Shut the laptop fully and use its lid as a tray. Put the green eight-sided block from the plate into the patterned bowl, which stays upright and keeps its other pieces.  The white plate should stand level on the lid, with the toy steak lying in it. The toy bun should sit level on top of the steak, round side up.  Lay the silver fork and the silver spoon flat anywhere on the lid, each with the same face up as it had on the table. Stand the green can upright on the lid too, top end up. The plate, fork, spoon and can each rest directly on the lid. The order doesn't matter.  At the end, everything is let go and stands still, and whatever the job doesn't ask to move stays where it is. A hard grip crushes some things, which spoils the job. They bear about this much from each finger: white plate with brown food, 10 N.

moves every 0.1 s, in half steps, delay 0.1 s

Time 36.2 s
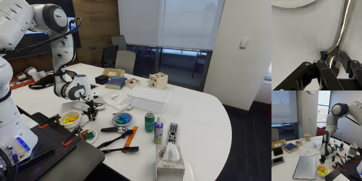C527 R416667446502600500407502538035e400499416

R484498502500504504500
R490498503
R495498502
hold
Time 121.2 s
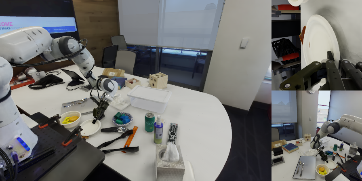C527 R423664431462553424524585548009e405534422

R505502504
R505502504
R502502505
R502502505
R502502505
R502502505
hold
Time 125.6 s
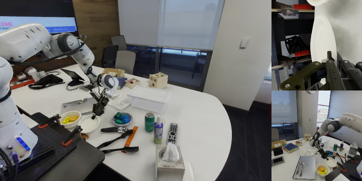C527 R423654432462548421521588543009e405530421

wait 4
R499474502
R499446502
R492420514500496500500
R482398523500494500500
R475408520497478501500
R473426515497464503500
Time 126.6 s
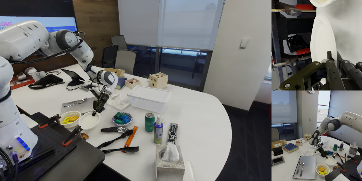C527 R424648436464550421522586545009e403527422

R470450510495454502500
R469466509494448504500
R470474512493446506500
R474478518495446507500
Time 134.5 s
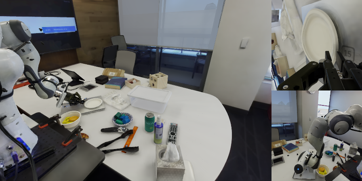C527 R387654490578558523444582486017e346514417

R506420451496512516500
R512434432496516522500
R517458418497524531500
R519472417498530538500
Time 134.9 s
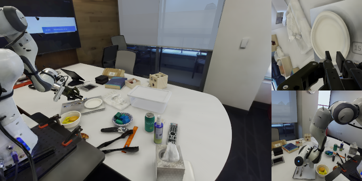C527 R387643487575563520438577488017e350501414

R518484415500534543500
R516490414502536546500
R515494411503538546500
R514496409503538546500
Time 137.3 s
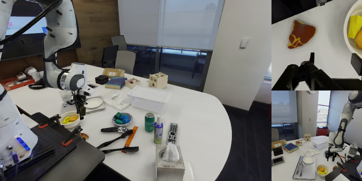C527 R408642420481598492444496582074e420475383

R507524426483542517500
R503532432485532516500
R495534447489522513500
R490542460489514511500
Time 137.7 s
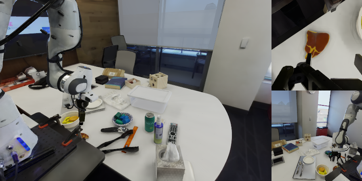C527 R411643411474596491460498592079e426476377

R491544469493510508500
R494544476494508504500
R499542485497506503500
R501540487
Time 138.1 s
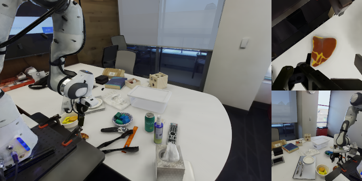C527 R410647406471595490464499593079e429479377

R501536492
R500536494
R500536496
R500538496
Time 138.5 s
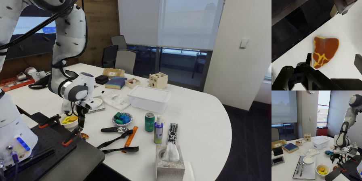C527 R411650406470595490464499593079e431481379

R500534496
R500528496
R500524494
R500520494
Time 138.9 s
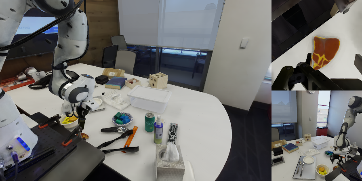C527 R410652406470595490464499593079e432484381

R502518494
R500518494
R500516496
R499512497
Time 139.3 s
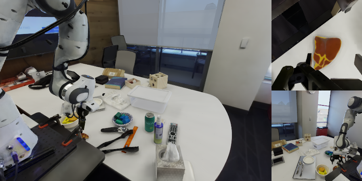C527 R411653405470595489464499593079e432484381

R498506499
hold
hold
hold
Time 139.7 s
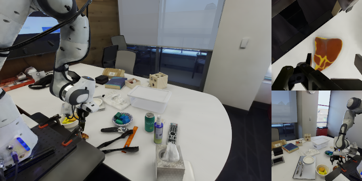C527 R410655405470595489465500594079e432486383

hold
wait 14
R491518495499502504500
R487534495498506506500
R487536495498506506500
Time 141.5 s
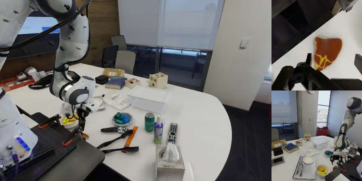C527 R410654405470595489466500594079e432486383

R486546497498504506500
R489550500500504504500
R492552503
R493546506
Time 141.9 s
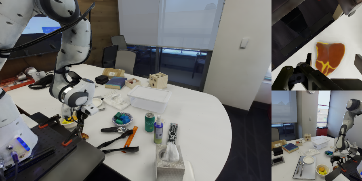C527 R408657403467594489468500595079e434489384

R495544507
R495542507
R497542507
R498540506
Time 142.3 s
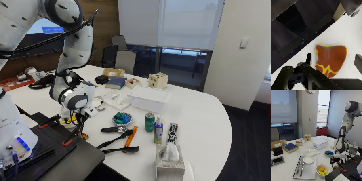C527 R407661403467594489468500595079e436493385

R498538506
R496538505
R499534504
R500530504
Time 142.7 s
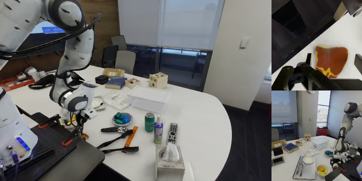C527 R406663403466594489468500595079e436495387

R502526505
R502522505
R502520505
R500518504
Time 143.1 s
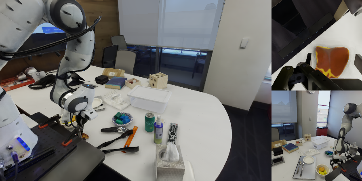C527 R406664403467594489468500595079e437497388

R499514504
R499508502
hold
hold
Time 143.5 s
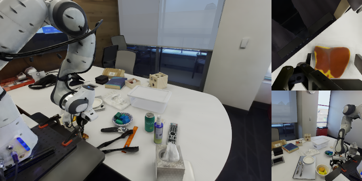C527 R406667403466594489468500595079e437499389

hold
R500496500
R500496500
R500496500
R500496500
R500496500
R500496500
R500496500
R500496500
R500496500
R500496500
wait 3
R497498497
R497498497
R497498497497502501460
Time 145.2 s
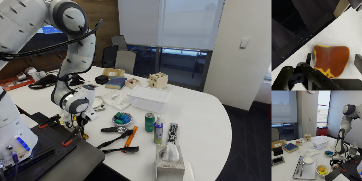C527 R406667404467594489468500595079e437499389

R498498499497502501460
R500498500497502501460
R498498499499500502460
R498500499499500502460
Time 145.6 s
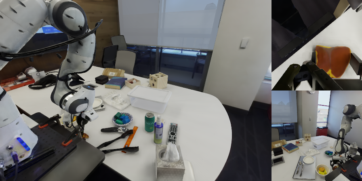C527 R406667404467594489469500595064e437499389

R498500499499500502460
R498500499499500502460
hold
hold
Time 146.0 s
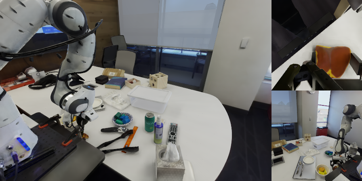C527 R406667403467594489468500595064e437499389

hold
hold
hold
hold
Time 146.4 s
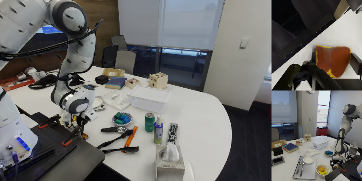C527 R406666403466593489469500595064e437499389

hold
hold
R502474501
R502448501
R501408520
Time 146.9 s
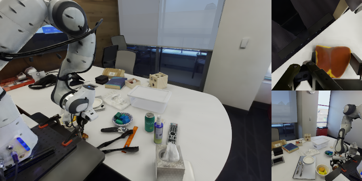C527 R406666404466593489469500595064e437497388

R499378536
R496386554
R497404563
R493428568
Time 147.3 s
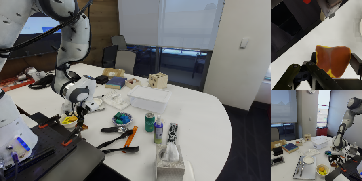C527 R406652412465593489468499595064e433486382

R491456550
R492476559
R496488571
R496492588
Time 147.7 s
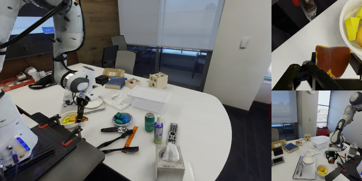C527 R405644420466593489467499595064e427479380

R496496578
R492502583
R489508588
R489514601
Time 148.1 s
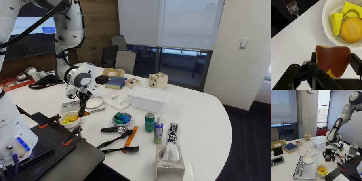C527 R405641431467594489467500595064e425479383

R489516584
R488520587
R489520590
R489520601
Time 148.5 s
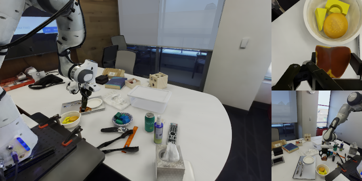C527 R404640442467594489467500594064e424481387

R489522584
R488522587
R489524590
R491524601
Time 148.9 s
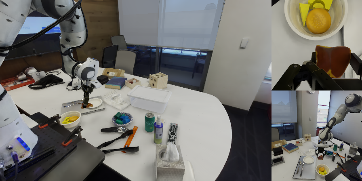C527 R403640454467594489467499594064e423485392

R492524583
R493526585
R493528590
R494528598
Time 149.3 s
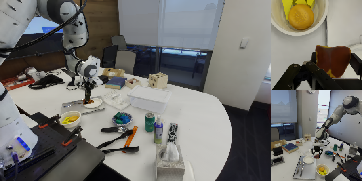C527 R402639466466593489467499594064e422489397

R497528580
R496532582
R497536578
R500536577
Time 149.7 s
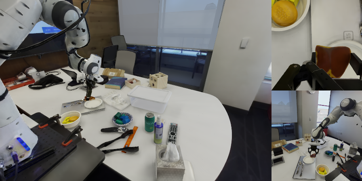C527 R401639478465593490467498594064e421494401

R499538564
R501544554
R502546544
R503548537
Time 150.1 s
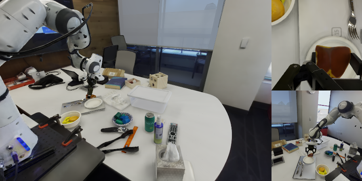C527 R400640487465593490467498595064e420499405

R502546533
R502544529
R502540522497502497490
R502542516497502497490
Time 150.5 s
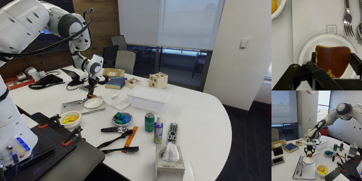C527 R400642490465593490468498595064e420503408

R504544512497502497490
R503548510498502495490
R503544508498502495490
R503538508498502495490
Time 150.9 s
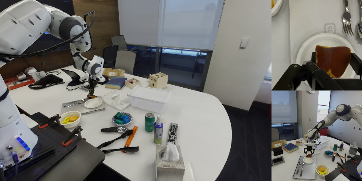C527 R400644492464593490468498595064e420505409

R503534508498502495490
R503530508498502495490
R504530506498502495490
R505530504498502495490
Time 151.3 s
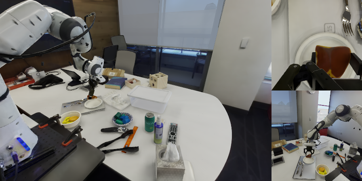C527 R400645492464593489468498595064e419506410

R503526503
R500518504
R500510504
R503502503
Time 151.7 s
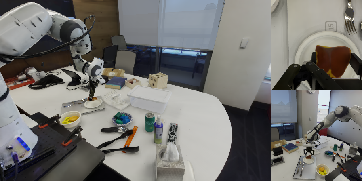C527 R400649492466593488469500595064e418508411

R504498501
R504498501
hold
hold
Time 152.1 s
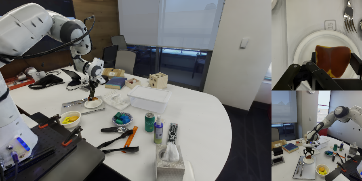C527 R401649493466593488469500595064e418509411

hold
R500518500
R500534500
R500540500
R499544504
R500542506
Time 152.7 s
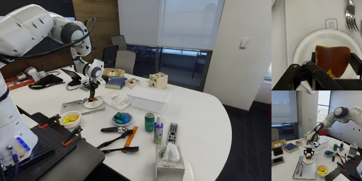C527 R401652492466593489470500595064e418511412

R499536508
R501532509
R502528507
R503526508
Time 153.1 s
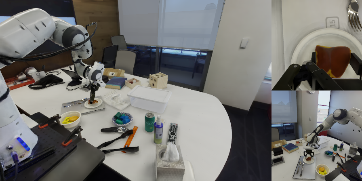C527 R400657492465593489470500596064e418514413

R504526506
R502524505
R502518505
R502514505
